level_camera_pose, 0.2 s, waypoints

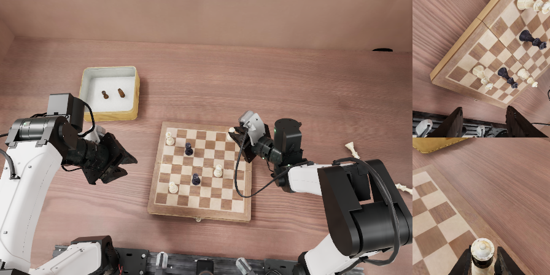R 81 736 361, -66 43 62, 69 1 73, 15. L -189 638 225, 47 88 10, 67 -43 61, 36. Camera 809, 0 90 43, 100 0 0
R520684340434543562569501573015 L453660306547588510567457561036

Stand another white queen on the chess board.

R520684340434542562568501573036 L453660306547588510567458561036
